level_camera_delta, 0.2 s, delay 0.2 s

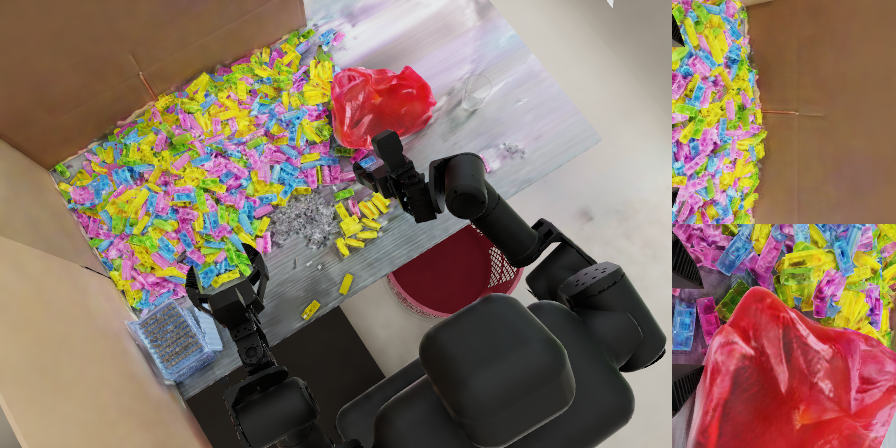R 70 1280 491, -38 71 60, 85 0 53, 58. L -226 1094 240, -40 30 87, 91 -2 42, 94. Camera 1326, -1 97 26, 100 1 0

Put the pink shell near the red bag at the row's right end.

R492504506500500500499
